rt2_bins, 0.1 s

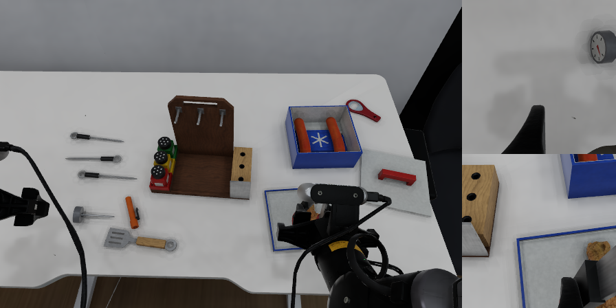R 224 -145 144, 77 1 -64, -3 -100 -5, 43. L 216 347 158, 34 -1 -94, -1 -100 1, 80. Camera 9 -10 634, 56 1 -83, 2 -100 0

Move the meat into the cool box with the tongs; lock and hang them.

0 126 126 124 126 126 127 150 128 128 128 128 128 128 51
